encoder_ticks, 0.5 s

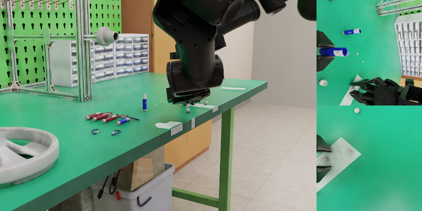R joints -60 -31 94 -82 -158 -6 -69, 448 -119 13, 0 0 -100, -63 -77 0, 24. L joints -34 53 -93 -104 51 -13 24, 407 70 63, 72 -59 -37, -63 -77 0, 13. Camera -173 1087 297, 51 -83 -22, -85 -53 0
1369,1695,3115,1111,248,1984,1268,24,1659,2653,989,862,2628,1896,2325,13

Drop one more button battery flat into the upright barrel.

1369,1693,3113,1106,249,1984,1268,0,1659,2653,989,862,2628,1896,2325,0
